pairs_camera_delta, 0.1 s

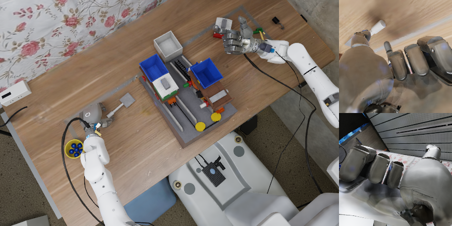R 201 -291 918, -32 -1 -95, 92 -26 -30, 67, tips -71 -123 238, -67 -203 238, -29 -143 139, -8 -143 134, 11 -149 126. L -266 6 1187, 15 11 98, -69 -70 18, 35, tips -66 145 221, -65 190 222, -33 153 124, -12 156 120, 8 161 112. Camera 1205, 0 -24 -97

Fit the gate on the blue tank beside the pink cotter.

R: position x=+0 y=+0 z=+0 rotation rx=+0.0 ry=-0.1 rz=+0.0 grip=+2 thumb thumb_x=+0 thumb_y=+0 thumb_z=+0 index index_x=+0 index_y=+0 index_z=+0 | L: position x=+0 y=-2 z=-1 rotation rx=+0.3 ry=+0.0 rz=+0.1 grip=+3 index index_x=+0 index_y=+0 index_z=+0 middle middle_x=+0 middle_y=+0 middle_z=+0
